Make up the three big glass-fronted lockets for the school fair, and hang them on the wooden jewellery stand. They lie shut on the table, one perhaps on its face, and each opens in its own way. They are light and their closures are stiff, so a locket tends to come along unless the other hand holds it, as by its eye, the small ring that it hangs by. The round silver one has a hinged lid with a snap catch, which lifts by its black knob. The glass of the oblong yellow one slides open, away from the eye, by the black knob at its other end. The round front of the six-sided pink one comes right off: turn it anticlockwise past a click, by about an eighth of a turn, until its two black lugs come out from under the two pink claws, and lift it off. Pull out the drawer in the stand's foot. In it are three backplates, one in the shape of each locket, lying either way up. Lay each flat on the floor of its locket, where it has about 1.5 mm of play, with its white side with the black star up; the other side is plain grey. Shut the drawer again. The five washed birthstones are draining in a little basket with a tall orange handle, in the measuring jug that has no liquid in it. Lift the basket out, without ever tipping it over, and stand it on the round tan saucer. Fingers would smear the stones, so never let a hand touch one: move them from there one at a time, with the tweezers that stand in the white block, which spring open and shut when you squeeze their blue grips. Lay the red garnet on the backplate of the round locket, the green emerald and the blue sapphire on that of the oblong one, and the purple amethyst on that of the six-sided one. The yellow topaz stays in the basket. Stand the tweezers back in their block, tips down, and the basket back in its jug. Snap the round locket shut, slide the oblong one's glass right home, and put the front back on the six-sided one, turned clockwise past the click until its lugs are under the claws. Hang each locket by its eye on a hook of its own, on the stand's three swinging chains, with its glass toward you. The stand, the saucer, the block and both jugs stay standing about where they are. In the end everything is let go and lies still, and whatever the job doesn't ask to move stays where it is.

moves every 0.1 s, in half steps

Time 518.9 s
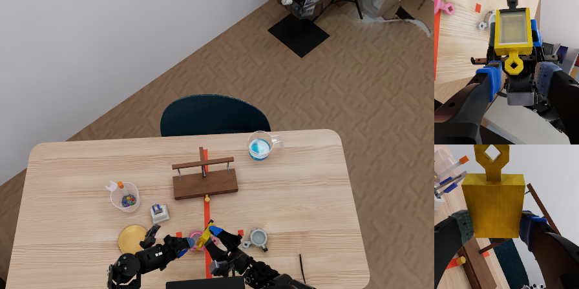C564 R491779317425486565542415530046e562754261 L481769305575556535551417523036e443754233

R488488501511498513490e464524475
R490490501509502515490
R489496493507498513490
R494500498503500506490
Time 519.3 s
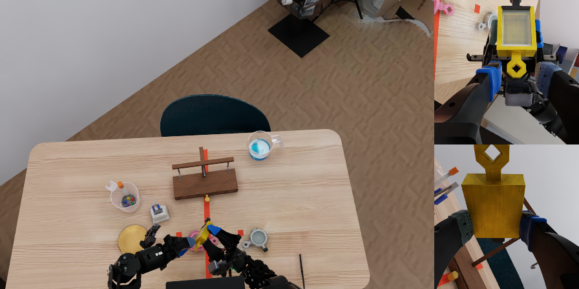C564 R489777317426476563549416526046e558757259 L481769305575556536551417523036e443754233

Re487506489 Le514506503
Re489506487 Le512506503
R496500496
R495504492
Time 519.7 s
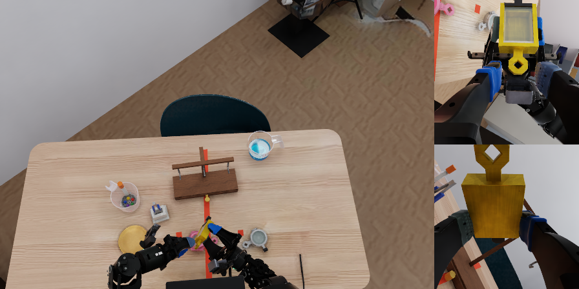C564 R489777318427476564549416524046e556758258 L481769305575556536551417523036e445755233

R496502496
hold
hold
hold
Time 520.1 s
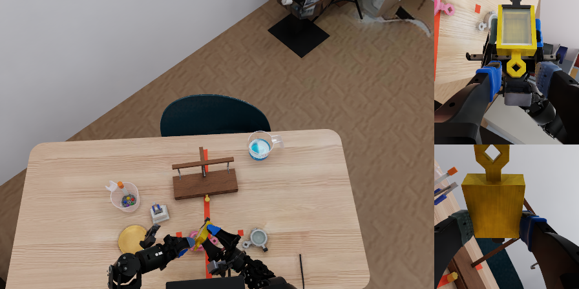C564 R489777318427475563549417525046e556758257 L481769305575556536551417523036e445755233

hold
hold
L506504500500502500500
L512508503
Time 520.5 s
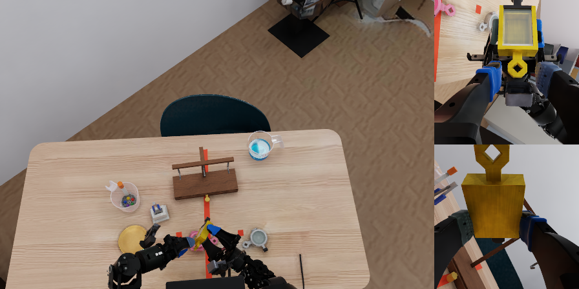C564 R489777318427475563549417525046e556758257 L482769305575557535552418523036e445755233

L516510503500504500500
L514506501
L512506501
L512508497
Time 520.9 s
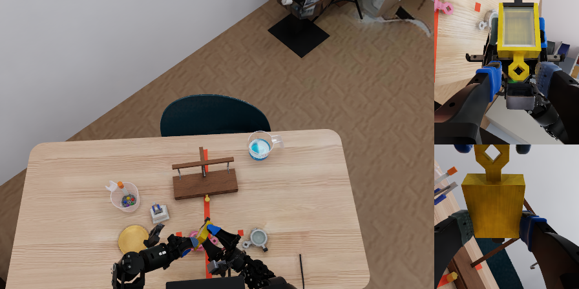C564 R489777318427475563549417525046e556758257 L484771305575557534552418522036e446756234

L514508495
L510506495498500500464
L506504495496502500464
L502502496498500500477
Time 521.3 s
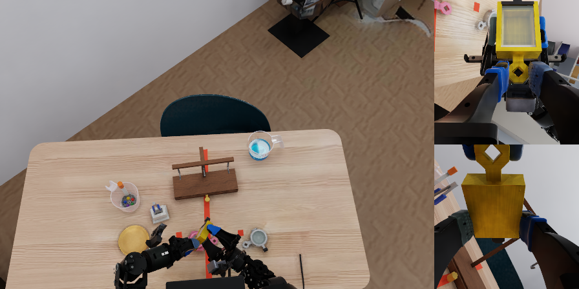C564 R489777318427476563549417525046e556758257 L485771305575557534552418522022e447756234

L502502498498500500478
L502502496498500500478
L502502496498500500478
L502502496
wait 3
R500500498500500500514
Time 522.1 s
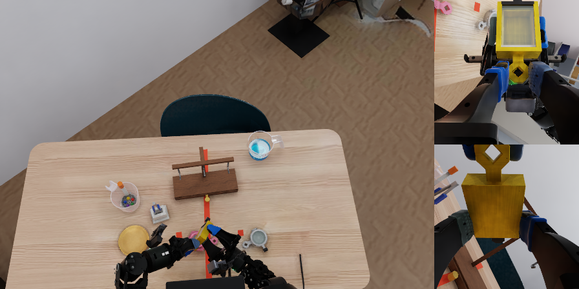C564 R489777318427476564549417525046e556758257 L485772305575557534552418522022e447756234

R500500500500500500512
R500498500500500500511
hold
hold
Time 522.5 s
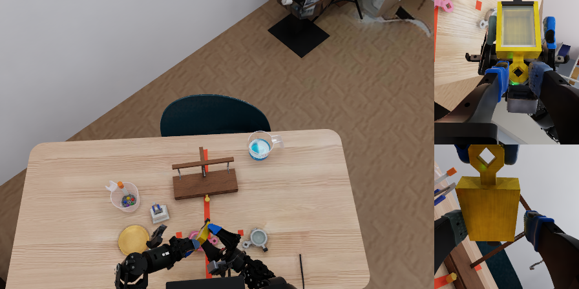C564 R489777317427475563549417524057e556758257 L485772305575557534552418523022e447756233

hold
R511506493
R517510487
R521512486
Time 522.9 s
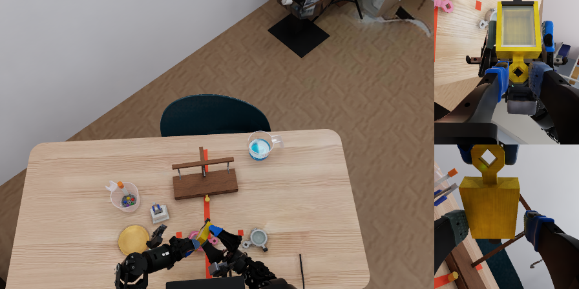C564 R490777316426474563550417525057e556757256 L485772305575557534552418523022e447756233

R521512488e492502469
R519510490e487504465
R517512491496504502500
R511510487
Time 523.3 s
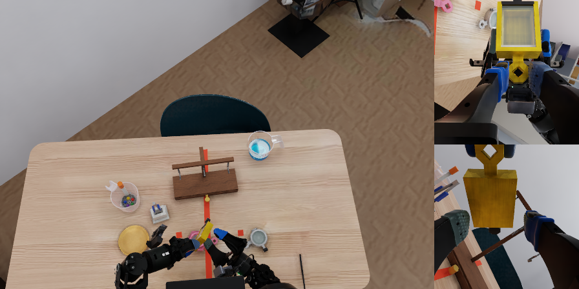C564 R493778314426474563550417524057e555758252 L485772305575557534552418523022e447756233

R513510491
R511506493e486502475
R506504497e484504477
R504504500
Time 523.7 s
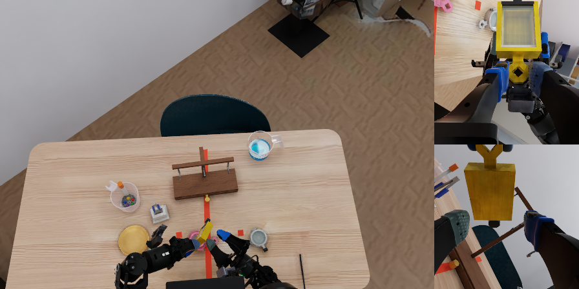C564 R495779314427475563550417524057e554758249 L485772305575557534552418523022e447756233

R498502498
hold
hold
R497510494485498491500 L490514499512512503490
R495516490471494484500 L482528497523522508490
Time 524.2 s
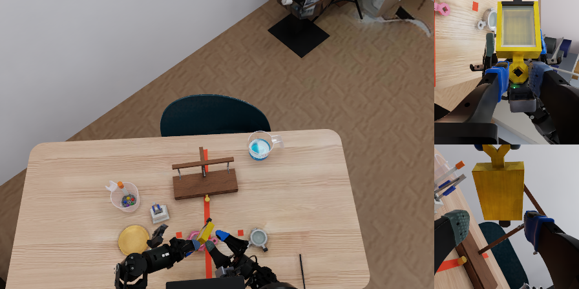C564 R494781313426482565547417531057e555757248 L485773305576555533554417514022e446755233

R497514484469490483495 L474538496525524510490
R499516482467490481495 L476534498525524510490
R499518482467492481493 L478536498523524508490
R497516482467492481500e523482492 L480534498525524508490
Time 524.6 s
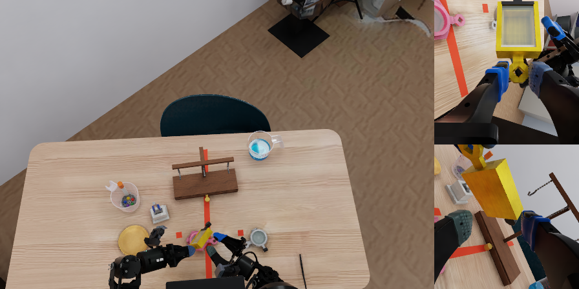C564 R494785311422507562535422553050e560754246 L481780303579555528559421488022e442754234

R499518482467492481495 L480534496525524508490
R501516486467492483500 L480536496525524508490
R501516488467492483495 L478538498525524510490
R501514490469492481500 L480536498527524510490
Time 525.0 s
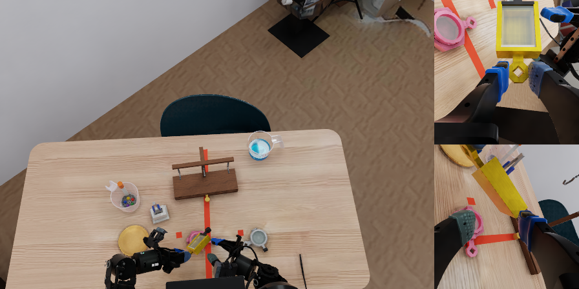C564 R493790307421532553522435572045e563752246 L478787301581554524559429462022e438754237

R499512490469492481500 L480534500527526508490
R499510492469492483500 L480534500525526508490
R498508494471492484495 L478534500525524508490e375432556
R498510496471494484495 L472536496527528512490
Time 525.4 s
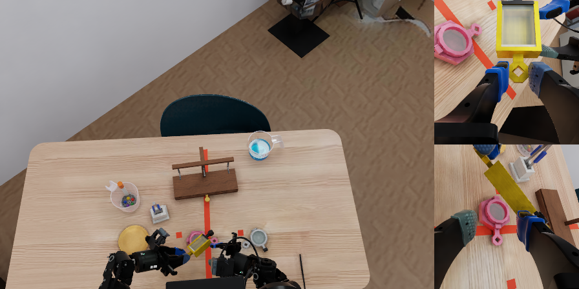C564 R493794304425554538510452587041e564751249 L477793302583551521552438441022e428749243

R496508496471494484494 L459542489529532518490
R494508498471494486500 L454542494533532519490
R494508500471494486495e498506544 L454540500537532517490
R498510502469494483500e500506550 L455538504537532517490
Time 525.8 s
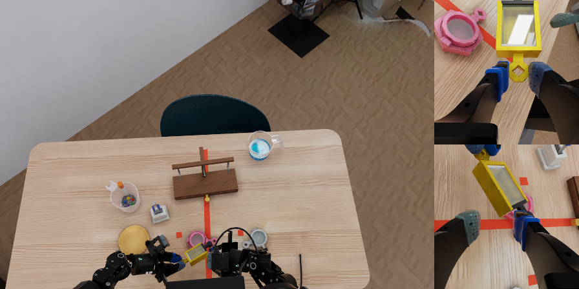C564 R493797301430569520502474597034e563753254 L472801298582555514543455422022e415738258

R500514498471490482495 L463532509533530513490
R502514502471492482500 L477526512531528509490
R494512498469494483495 L482532505529528508490
R496510500471492484500 L488530501530526506490
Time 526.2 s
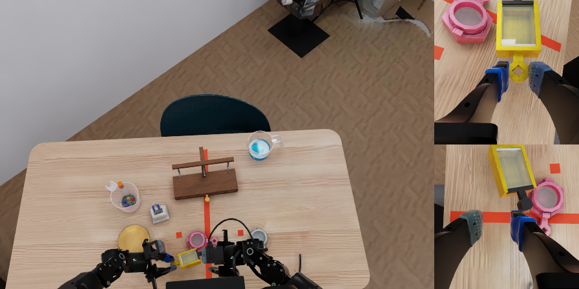C564 R492801298439579498495499600029e562754262 L466808298580559510529477407022e416738264

R499504508487494489500 L488532499528526506490
R505500514500496494500 L488532497526528506490
R503498508e516482529 L490532499524524504490
R504500502e520478530 L494528502520518502490
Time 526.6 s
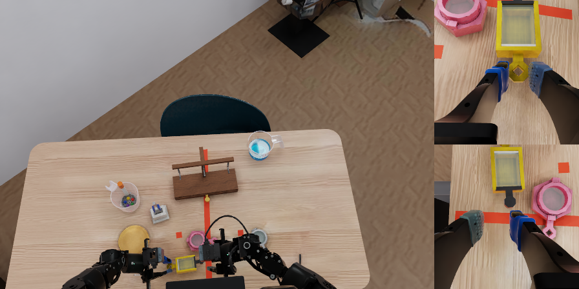C564 R492802297442581493493503600028e563753269 L463814297579561507513494401022e418741266

R509500507 L498524500514514503490
R507498511 L500516500510510501490e516518497
R502500504 L504512502506506498490e516520495
Re514480527 L506514502
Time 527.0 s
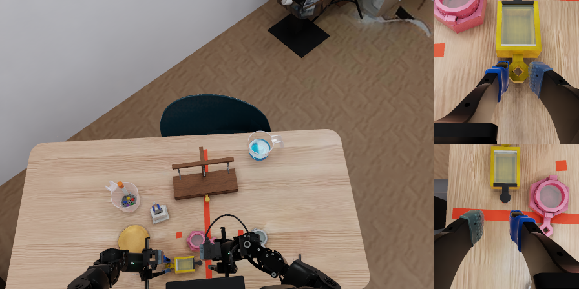C564 R492801299442581494493502600028e564751271 L462818298578562507507501400022e421744267

Re515476531 L506516495
R506500504 L506514497
R503498506 L506514498
L506512497
